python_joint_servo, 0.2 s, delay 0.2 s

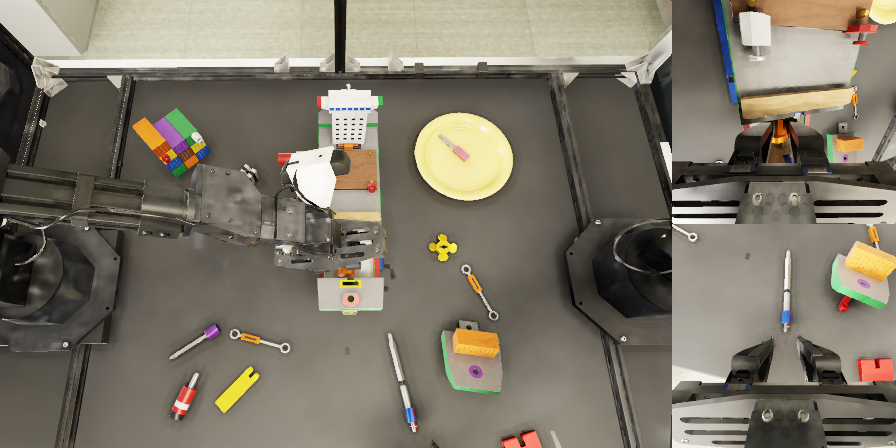R joints 48 40 -12 -28 89 128, -245 -107 52, 61 10 -78, 25 -97 7, 30. L joints 1 17 12 3 42 -91, 23 -8 83, 5 -33 -94, 1 -94 33, 13. Camera -119 9 684, 32 0 -95, -1 -100 -1
right.servo_j([0.837, 0.706, -0.217, -0.497, 1.560, 2.236])
right.gripper.move(0.030)
left.servo_j([0.023, 0.305, 0.204, 0.061, 0.736, -1.591])
left.gripper.move(0.013)

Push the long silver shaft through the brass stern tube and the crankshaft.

right.servo_j([0.846, 0.709, -0.215, -0.517, 1.547, 2.327])
left.gripper.move(0.000)
